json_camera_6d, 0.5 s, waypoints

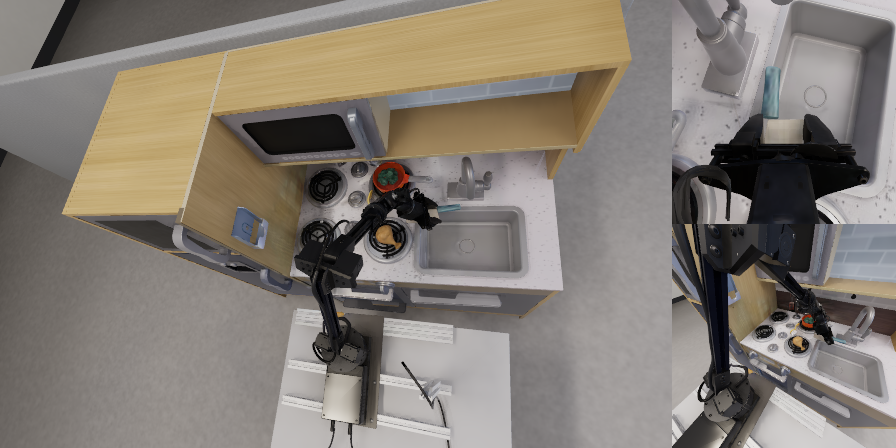R 243 -24 891, 78 19 60, 10 90 -42, 37. Camera 922, -31 -35 -88
{"arm": {"position": [0.243, -0.024, 0.891], "rotation": [0.619, -0.392, -0.681, 0.104, 0.900, -0.423], "gripper": 0.037}}

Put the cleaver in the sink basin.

{"arm": {"position": [0.352, 0.041, 0.890], "rotation": [0.678, -0.210, -0.704, -0.111, 0.918, -0.380], "gripper": 0.000}}
